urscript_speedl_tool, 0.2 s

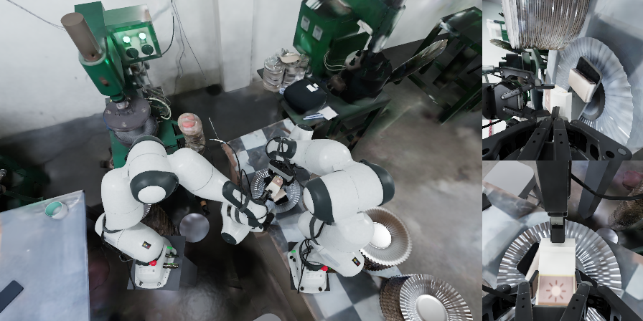R 186 1157 513, -24 91 -32, -80 0 59, 55. L 146 1143 462, 54 44 72, -28 90 -34, 0. Camera 1245, 1 87 49, 100 -1 0

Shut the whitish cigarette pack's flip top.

speedl(in_tool([-0.004, 0.003, -0.004, 0.00, 0.00, 0.00]), a=5) # right
rq_move(213) # right
speedl(in_tool([-0.002, -0.002, -0.002, 0.00, 0.00, 0.00]), a=5) # left
rq_move(255) # left
